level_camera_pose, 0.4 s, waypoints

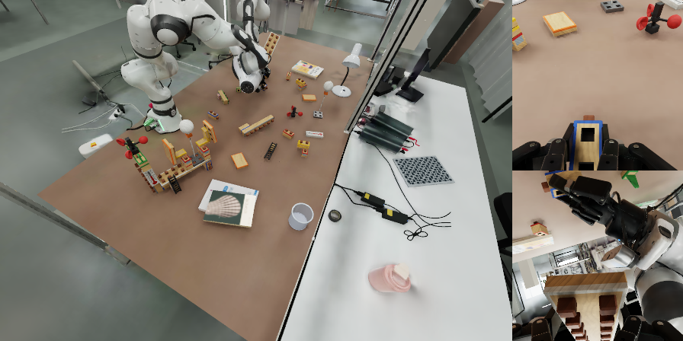R 71 616 1276, 23 14 96, -93 -28 26, 64. L 105 815 1374, 66 67 -34, -47 0 -88, 32. Camera 860, 5 80 60, 100 -6 0
R518654569523514596407472526064 L526704594566567466453500412032

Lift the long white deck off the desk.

R518654569523514596407472526023 L525706593564569467455498411000
